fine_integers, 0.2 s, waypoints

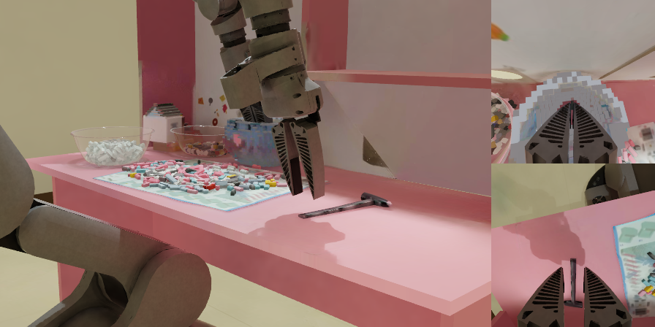R 403 -374 48, 18 -14 -97, 19 98 -10, 44. L 669 -10 42, 29 -10 -95, -4 -99 9, 4. Camera -276 -986 258, 66 73 -19, 74 -67 0
40312,-37431,4763,2704,29297,-1796,4430,66925,-956,4212,30076,-322,4562,441

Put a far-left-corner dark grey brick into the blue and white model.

40311,-37421,4776,2847,29310,-1789,4570,66728,-895,3608,30148,-383,4538,1471
